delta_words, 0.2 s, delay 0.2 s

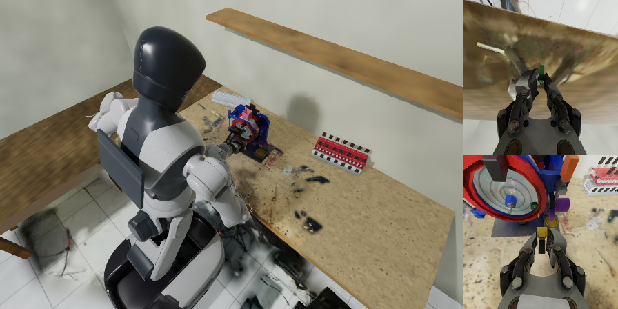R 72 998 895, 62 43 66, 76 -9 -65, 18. L -724 1128 1150, -1 100 1, -51 0 -86, 8. Camera 1164, 0 77 63, 100 0 0

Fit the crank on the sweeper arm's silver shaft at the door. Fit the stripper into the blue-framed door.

R left 34 up 4 away 27 tipnear 1 ccw 1 tipleft 3 close 18 L right 0 tipaway 0 close 8
